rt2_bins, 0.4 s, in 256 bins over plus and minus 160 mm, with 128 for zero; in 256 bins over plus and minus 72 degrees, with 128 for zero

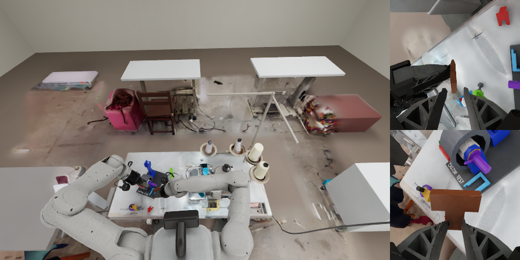R 315 181 179, 15 59 -80, 50 -74 -45, 19. L 337 232 241, -16 -58 -80, 48 67 -57, 25. Camera -71 -56 1216, 66 -2 -75, -5 -100 -2

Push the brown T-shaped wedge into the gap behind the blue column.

0 128 128 128 128 128 128 235 126 113 107 127 130 129 178
